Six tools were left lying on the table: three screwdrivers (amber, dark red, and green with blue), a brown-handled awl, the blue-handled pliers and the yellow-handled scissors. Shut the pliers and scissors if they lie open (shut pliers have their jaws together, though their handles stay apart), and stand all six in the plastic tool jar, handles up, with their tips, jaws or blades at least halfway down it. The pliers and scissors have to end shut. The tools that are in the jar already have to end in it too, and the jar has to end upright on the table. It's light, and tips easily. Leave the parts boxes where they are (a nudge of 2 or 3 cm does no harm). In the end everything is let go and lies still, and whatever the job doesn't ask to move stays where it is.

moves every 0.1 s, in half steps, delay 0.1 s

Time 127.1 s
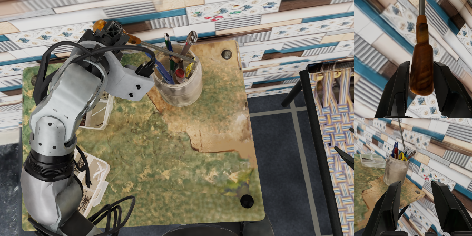C576 R560653274422496563561472574035e574660203 L461618316501562578429556457025e441618248

L495476518512504542490
L497480510510502530490
L501484504507502519490
L506486503506502515490
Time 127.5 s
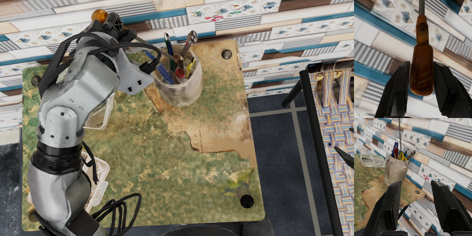C576 R560653274422496563561472574035e574660203 L460618319489558580417539460025e445615249

L508488503508502517490
L510488503508504517490
L510488503508504517490e503488494
L508488501507502511490
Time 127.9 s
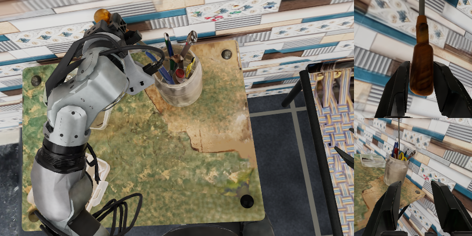C576 R560653274422496563561472574035e574660203 L460619320484556581413531461025e446615249

L506484499505500505490
L506480499507500497490
L506478499507502497490
L508476499507502497490
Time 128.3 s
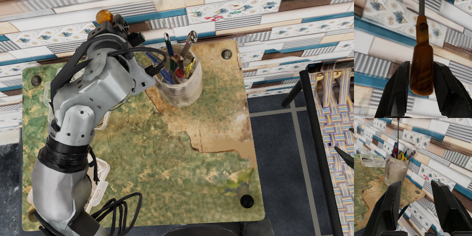C576 R560653274422496563561472574035e574660203 L460620320481556581412527461025e446615249

L507476497507502497490
L504484499
L502490500
L502492500
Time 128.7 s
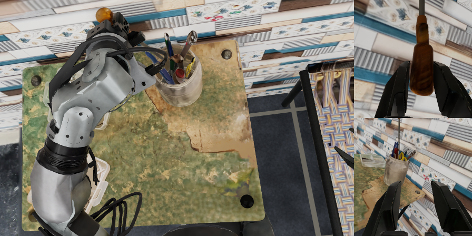C576 R560653274422496563561472574035e574660203 L461618320482554582412528463025e446614249

L502496500
hold
hold
L516516500495500505490
L530534500489502508490
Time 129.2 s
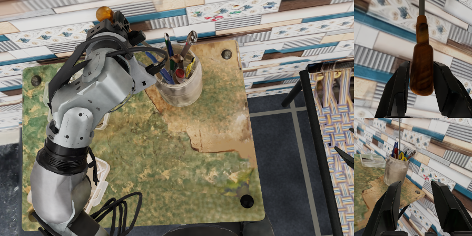C576 R560653274422496563561472574035e574660203 L461618320483554583412529463025e446614249

L529556506486502510490
L519566509489500508490
L512568512491500509490
L514564512493500509490
